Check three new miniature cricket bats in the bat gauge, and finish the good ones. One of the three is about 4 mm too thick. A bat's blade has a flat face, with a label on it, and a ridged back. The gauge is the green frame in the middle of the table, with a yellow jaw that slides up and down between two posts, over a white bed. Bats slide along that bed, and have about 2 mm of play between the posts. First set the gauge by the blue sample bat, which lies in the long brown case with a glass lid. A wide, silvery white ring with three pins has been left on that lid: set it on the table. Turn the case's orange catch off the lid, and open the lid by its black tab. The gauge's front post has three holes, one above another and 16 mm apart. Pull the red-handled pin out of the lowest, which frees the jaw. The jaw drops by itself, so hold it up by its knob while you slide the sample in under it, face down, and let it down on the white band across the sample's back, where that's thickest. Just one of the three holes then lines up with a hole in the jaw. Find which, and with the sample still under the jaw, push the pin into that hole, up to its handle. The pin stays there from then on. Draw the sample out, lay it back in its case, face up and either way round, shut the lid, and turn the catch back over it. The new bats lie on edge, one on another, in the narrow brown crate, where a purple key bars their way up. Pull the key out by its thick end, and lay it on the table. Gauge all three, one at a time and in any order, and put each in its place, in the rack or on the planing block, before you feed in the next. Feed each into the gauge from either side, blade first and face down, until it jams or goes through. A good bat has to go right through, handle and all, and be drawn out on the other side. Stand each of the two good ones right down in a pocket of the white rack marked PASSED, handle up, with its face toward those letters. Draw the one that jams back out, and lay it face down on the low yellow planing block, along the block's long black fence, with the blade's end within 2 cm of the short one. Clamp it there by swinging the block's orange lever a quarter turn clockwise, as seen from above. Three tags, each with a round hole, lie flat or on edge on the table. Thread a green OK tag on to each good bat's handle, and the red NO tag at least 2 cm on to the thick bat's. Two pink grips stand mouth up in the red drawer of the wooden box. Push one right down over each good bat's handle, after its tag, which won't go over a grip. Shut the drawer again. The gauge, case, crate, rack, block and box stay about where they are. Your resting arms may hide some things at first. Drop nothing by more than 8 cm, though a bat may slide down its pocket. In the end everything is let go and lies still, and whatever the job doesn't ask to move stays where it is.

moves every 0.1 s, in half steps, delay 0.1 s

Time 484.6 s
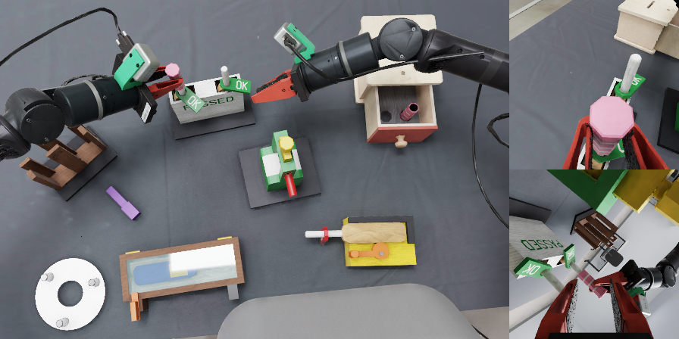C577 R501676323411541482479427435034 L467678333572551548556499417020

L500532500
L500524500
L500518500
L500512500
L500512500
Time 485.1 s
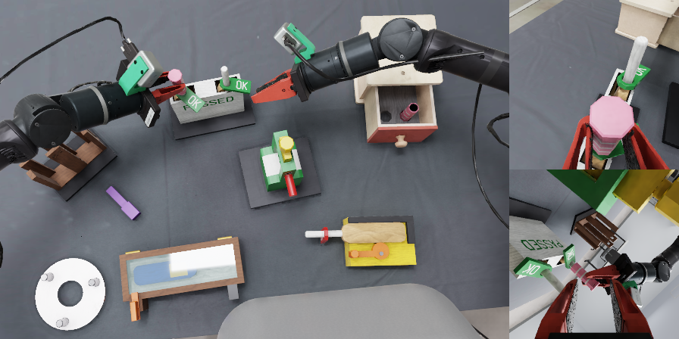C577 R501676323411541482479427435034 L467683333571551548556500417020

L500510500
L500506500
L500504500
L500504500
hold
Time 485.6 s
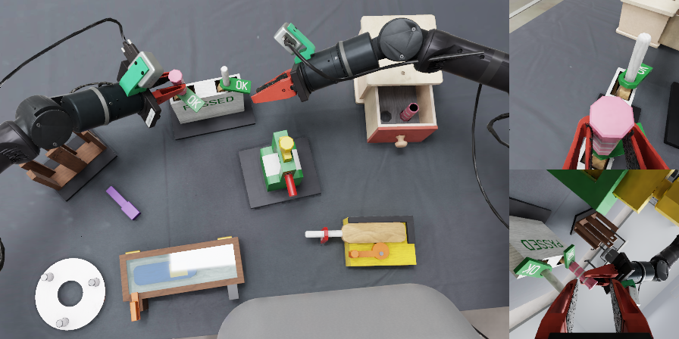C577 R501676323411541482479427435034 L467684333571550549556500417020

L500504498500498500519
L500504498500498500519
L500504496500500500516
hold
L500496500
